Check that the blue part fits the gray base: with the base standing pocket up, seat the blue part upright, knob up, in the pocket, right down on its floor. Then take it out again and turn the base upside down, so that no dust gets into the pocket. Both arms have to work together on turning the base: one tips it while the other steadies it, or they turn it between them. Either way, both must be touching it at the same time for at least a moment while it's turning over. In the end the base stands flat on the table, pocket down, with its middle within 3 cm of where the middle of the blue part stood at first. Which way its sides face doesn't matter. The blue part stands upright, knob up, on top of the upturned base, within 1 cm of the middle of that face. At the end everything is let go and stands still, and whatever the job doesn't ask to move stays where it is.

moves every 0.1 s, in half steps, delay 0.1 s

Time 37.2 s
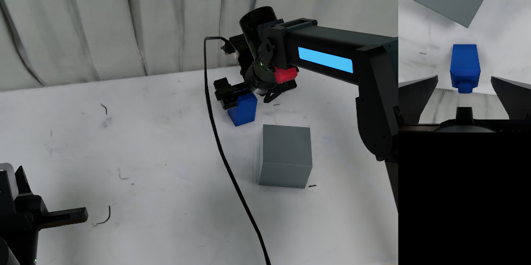C553 R527678410484591538407499462083 L444629335485510598401500485000

R492540521
R496520513502500500460
R499506506502500500460
R500498502500500500460
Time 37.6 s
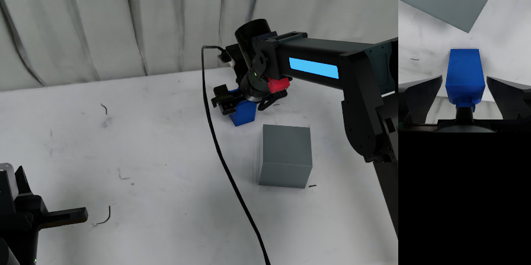C553 R526685413484591539407499463060 L443629335485510598401500485000

R502498500500500500460
R502500498500500500460
R502500500500500500460
R502498500500500500460
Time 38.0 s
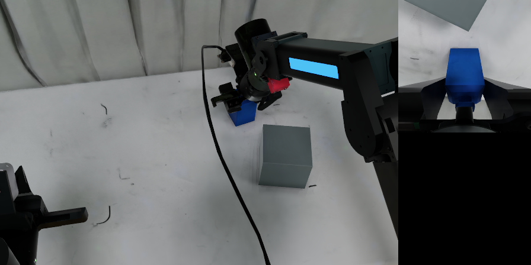C553 R526685413483591539407499463046 L443629335485510598401500485000

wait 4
R500488498
R500478498
R500454498
R500434498
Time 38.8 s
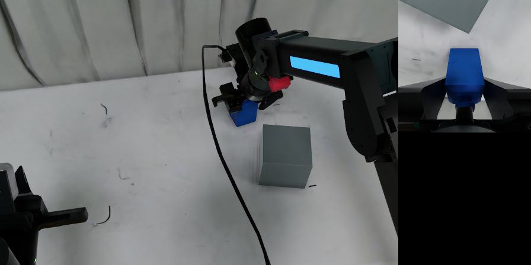C553 R526684412484591538407499463046 L443629335485510598401500485000

R503410492
R509398485
R518400467502502500490
R525408452
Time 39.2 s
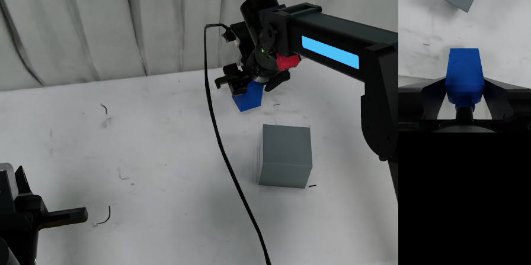C553 R528667410484591539407499463046 L443629335485510598401500485000

R540448426500504500490
R551482410
R550498413
R542496426506502501490
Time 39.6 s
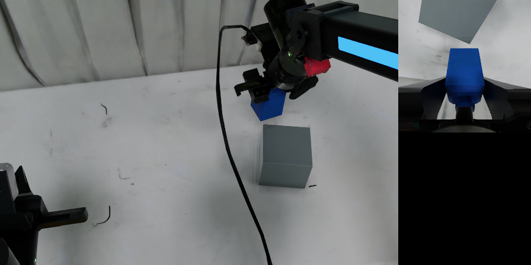C553 R536659394485592537406499465046 L443629335485510598401500485000

R530498446508502503490
R524506458506500501490
R517512475506500501490
R511512482506500501490
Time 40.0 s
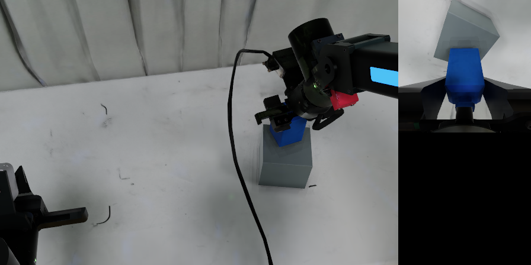C553 R543662381486592538406499467046 L443629335485510598401500485000

R503502496506498503490
R497492506506498503490
R494488509506498503490
R495490507
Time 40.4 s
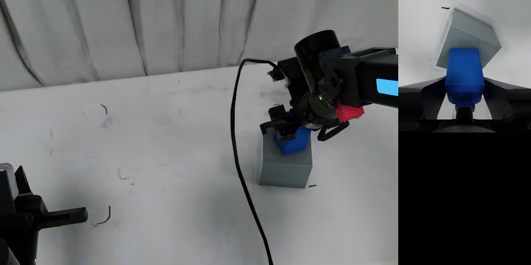C553 R545663379486591538406499467046 L443629335485510598401500485000

R495492505
R495492505
R497492504
R498496502
hold
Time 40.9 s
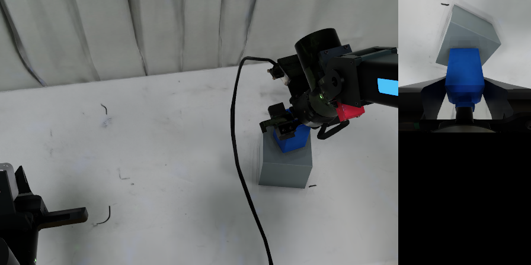C553 R544662380485591540406499466046 L443629335485510598401500485000

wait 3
R500504498
R500508498500502500490
R500510498
R500510500
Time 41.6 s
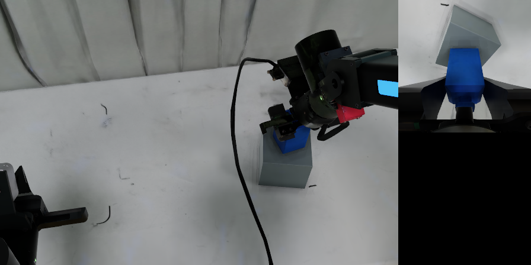C553 R544663379485590540406499466046 L443629335485510598401500485000

R500512500
R500512500
R500512500
R500510500
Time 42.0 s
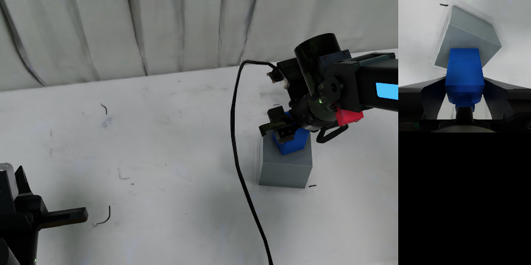C553 R544664380485590540406499466046 L443629335485510598401500485000

R500508500498502500527
R500506498498502500527
R500506498498502500522
R500506498
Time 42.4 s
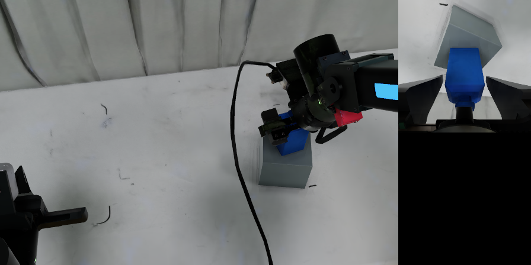C553 R544665380484590541406499466069 L443629335485510598401500485000

R500506498
R500504498
hold
hold
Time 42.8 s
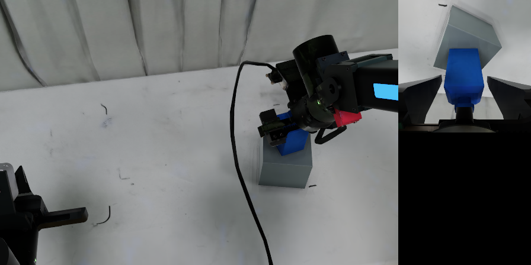C553 R544665380485590540406499467071 L443629335485510598401500485000

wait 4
R503484492
R507468485
R511446472
R515434462
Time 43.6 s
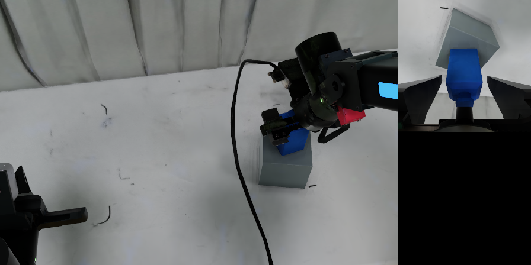C553 R545662378485591540406499467071 L443629335485510598401500485000

R523442437
R531456416
R533470408
R532476412
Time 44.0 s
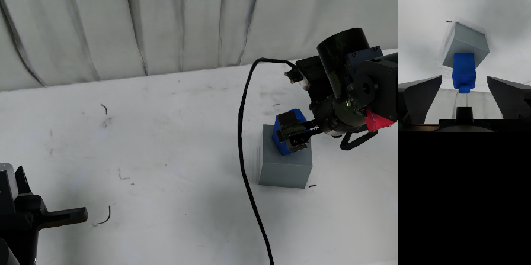C553 R549651365485590540406499467071 L443629335485510598401500485000

R524484433
R519488453
R510492477
R506496491
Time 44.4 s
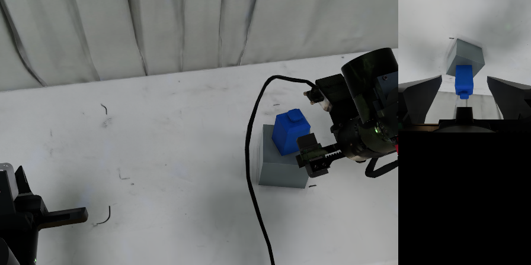C553 R553648353485591540406499467071 L443629335485510598401500485000

hold
hold
R500496500
R500496500
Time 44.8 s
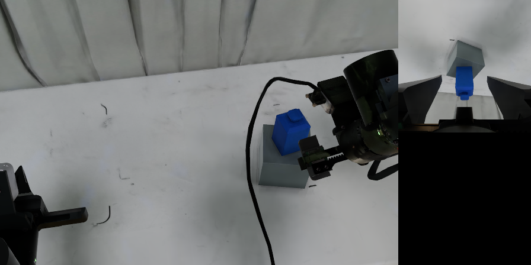C553 R554648353485591540406499467071 L443629335485510598401500485000

hold
hold
hold
hold
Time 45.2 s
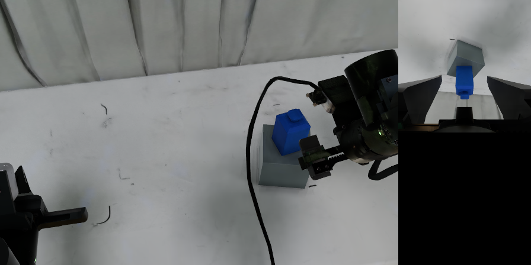C553 R554648353485590540406499467071 L443629335485510598401500485000

hold
hold
hold
hold
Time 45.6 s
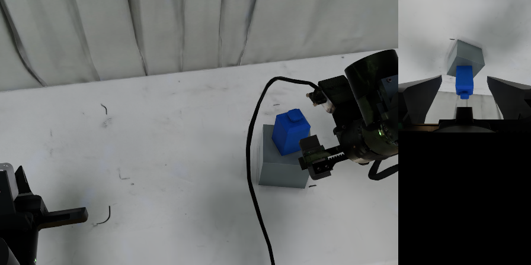C553 R554648353485590540406499467071 L443629335485510598401500485000

hold
hold
hold
hold
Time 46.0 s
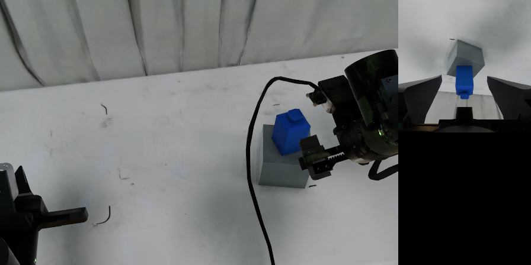C553 R554648353485590540406499467071 L443629335485510598401500485000

hold
hold
hold
hold
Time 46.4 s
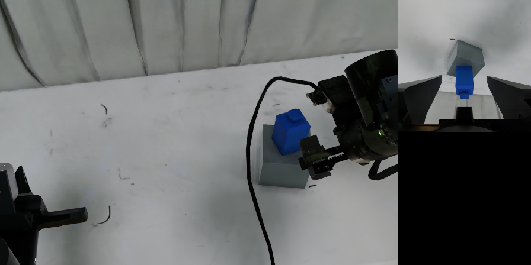C553 R554648353485590540406499467071 L443629335485510598401500485000

done
